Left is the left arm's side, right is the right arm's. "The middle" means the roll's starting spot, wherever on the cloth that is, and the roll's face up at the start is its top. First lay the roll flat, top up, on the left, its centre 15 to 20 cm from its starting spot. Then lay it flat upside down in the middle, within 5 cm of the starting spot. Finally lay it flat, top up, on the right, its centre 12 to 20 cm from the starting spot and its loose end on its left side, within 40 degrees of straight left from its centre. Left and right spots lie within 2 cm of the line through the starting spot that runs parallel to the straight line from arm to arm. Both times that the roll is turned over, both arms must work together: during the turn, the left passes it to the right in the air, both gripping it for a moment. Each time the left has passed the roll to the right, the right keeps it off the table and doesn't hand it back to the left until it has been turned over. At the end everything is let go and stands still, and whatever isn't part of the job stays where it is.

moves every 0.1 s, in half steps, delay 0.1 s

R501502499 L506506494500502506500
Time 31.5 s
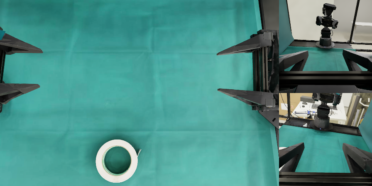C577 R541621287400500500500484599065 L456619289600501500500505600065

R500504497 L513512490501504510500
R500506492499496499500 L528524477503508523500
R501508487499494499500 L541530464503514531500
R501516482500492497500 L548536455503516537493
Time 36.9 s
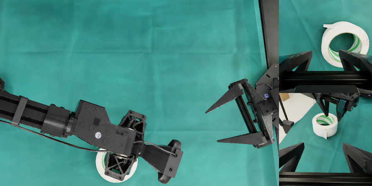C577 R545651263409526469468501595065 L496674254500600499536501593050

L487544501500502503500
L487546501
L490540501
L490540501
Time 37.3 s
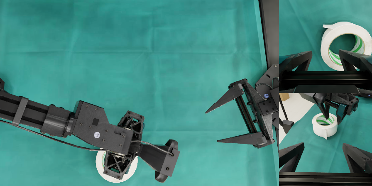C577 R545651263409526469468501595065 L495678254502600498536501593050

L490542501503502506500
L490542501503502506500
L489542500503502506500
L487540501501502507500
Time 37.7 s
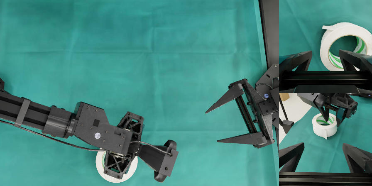C577 R545651263409526469468501595065 L495681254502600498536501593050

L489540503501502507500
L489540503503502506500
L490534504503500506500
L489528503503500506500
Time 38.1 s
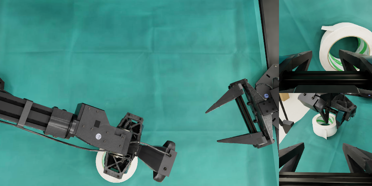C577 R545651263409526469468501595065 L495683254502600498537502593050

L492526503501500507483
L489526503501500507483
L490524504503502506491
L492522503503500506500
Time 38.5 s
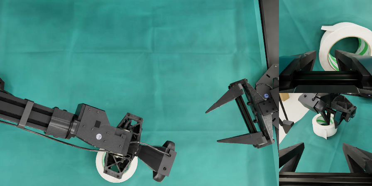C577 R545651263409526469468501595065 L495684254501600498537502593034

L492518503
L496510501
L497506500501500501467
L497502500501500501467
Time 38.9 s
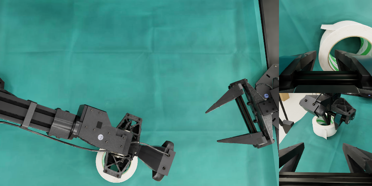C577 R545651263409526469468501595065 L494686254500600499537501593027

L499502499500500500480
L499502499499500501481
L499500499499500501481
hold
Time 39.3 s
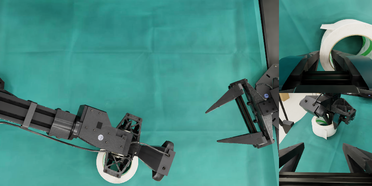C577 R545651263408525469468501595065 L494686255500600499537501593020

hold
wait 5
L497492500
L494482500
L473462502500492500490
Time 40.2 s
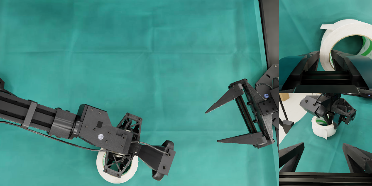C577 R545651263408525469468501595065 L494686255499600498536502593020

L456446502501484499490
L439440502501480496490
L434442502500480492490
L429452503500480492490
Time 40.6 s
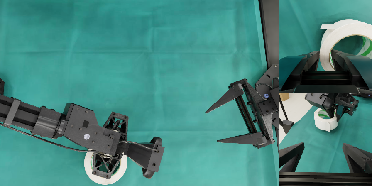C577 R545651263408525469468501595065 L484682255495600499527502596020

L429464503500480492490
L426472503501484493490
L425478505501484493490
L453482504500490492490
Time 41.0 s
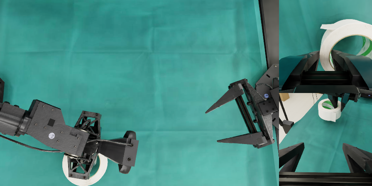C577 R545651263408525469468501595065 L469678255495600499515501599020

L456490504500490492490
L443496506500486494490
L436498504500486494490
L443506503500490494490
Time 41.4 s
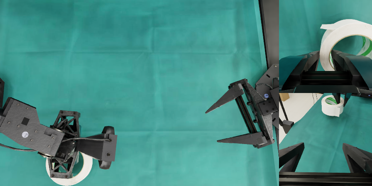C577 R545651263408525469468501595065 L458679255496600500507501600020

L455510503500490494490
L465512504500490494490
L476508502500492494490
L484510501
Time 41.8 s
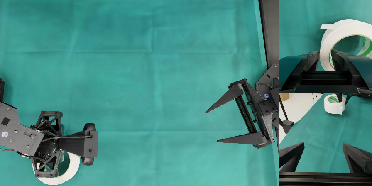C577 R545651263408525469468501595065 L448682256496600500501500600020

L490510501
L494510503
L497508503
L496508501
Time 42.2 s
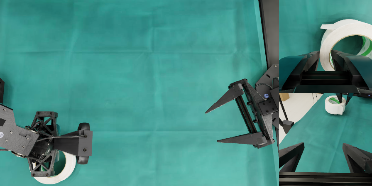C577 R545651263408525469468501595065 L446684256497600500500500600020

L500504500
L503506500
L504510501500502497490
L501508501
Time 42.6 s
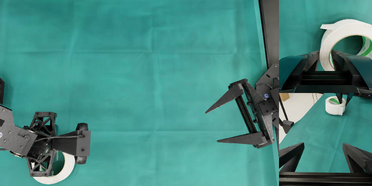C577 R545651263408525469468501595065 L445685256498600499500501600020

L503506503
L503504503
L503504503
L503502503
L503502503
hold
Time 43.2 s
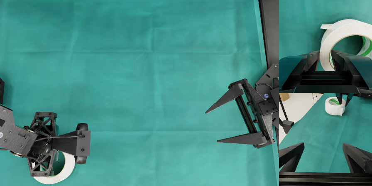C577 R545651263408525469468501595065 L445686256498600499500501600020

hold
hold
hold
hold
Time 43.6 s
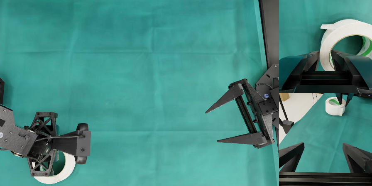C577 R545651263408525469468501595065 L446686256498600499501501600020

L500500500500500500526
L500500500500500500526
L500500500500500500521
hold
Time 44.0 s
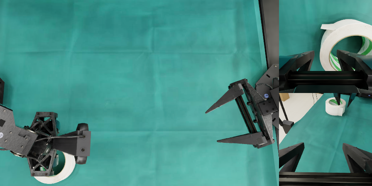C577 R545651263408525469468501595065 L446686256498600499501501600043

hold
hold
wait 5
L500500500500500500460
L500500500500500500460
